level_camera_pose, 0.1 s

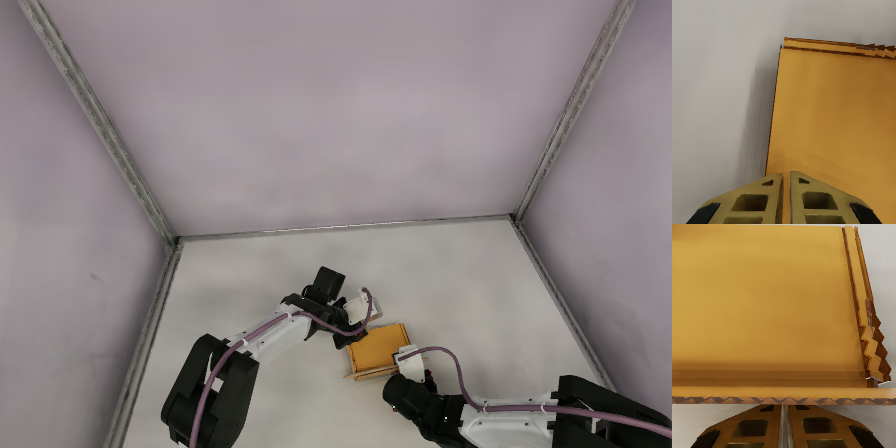R 128 852 302, -16 66 74, 97 -2 23, 0. L 41 804 392, 63 76 16, 29 -4 -96, 0. Camera 884, -2 73 68, 100 3 0
R532713326484566574597498523000 L510701348563576516529496404000

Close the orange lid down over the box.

R532713326484566574597498522000 L510702352561576522535499406000
